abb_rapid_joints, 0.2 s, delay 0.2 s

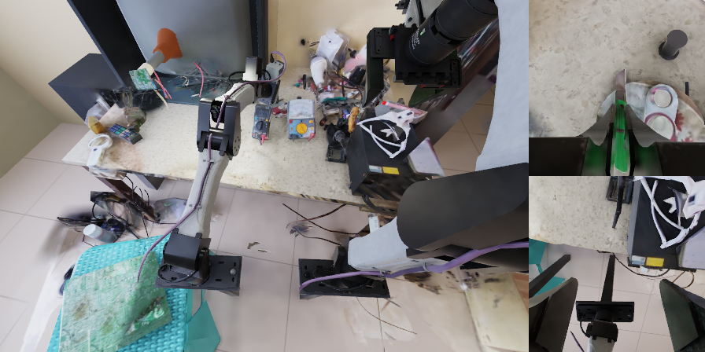R joints -12 85 111 -87 -6 -10, 276 -224 324, 51 1 -86, 0 -100 0, 87. L joints -10 162 144 -13 26 15, 679 -9 37, 67 -57 -47, -65 -76 0, 8. Camera -76 0 568, 56 4 -83, 4 -100 -2
T_ROB_R: MoveAbsJ [-11.9,84.7,111.1,-86.6,-6.3,-10.3], vmax, fine, tool0;
T_ROB_R: g_MoveTo 86.7;
T_ROB_L: MoveAbsJ [-10.2,162.4,143.9,-13.0,26.4,15.4], vmax, fine, tool0;
T_ROB_L: g_MoveTo 8.4;

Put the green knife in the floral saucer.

T_ROB_R: g_MoveTo 86.6;
T_ROB_L: MoveAbsJ [-10.1,161.6,144.1,-12.2,27.9,15.1], vmax, fine, tool0;
T_ROB_L: g_MoveTo 20.9;
